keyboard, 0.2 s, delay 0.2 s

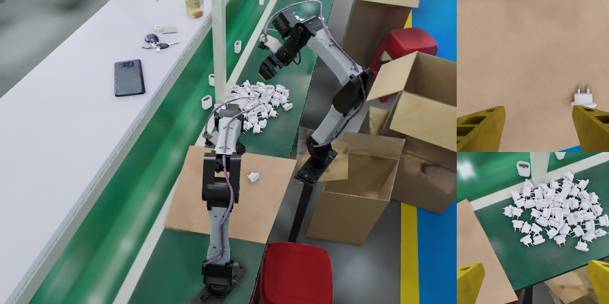R 157 789 1077, -40 87 30, 60 0 80, 94. L -7 974 780, -9 99 10, 72 0 70, 62. Camera 1102, 0 76 65, 100 0 0

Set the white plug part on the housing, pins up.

L> d21 f18 w17 k3 l4
